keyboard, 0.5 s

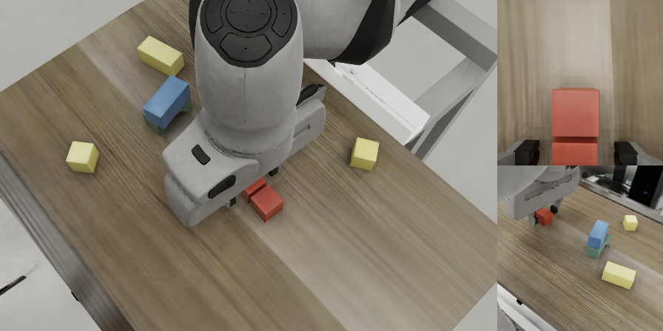R -1 536 243, 0 100 0, -79 0 -62, 57. Camera 558, 0 90 44, 100 1 0

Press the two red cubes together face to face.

> d4 r21 s5 e5 z10
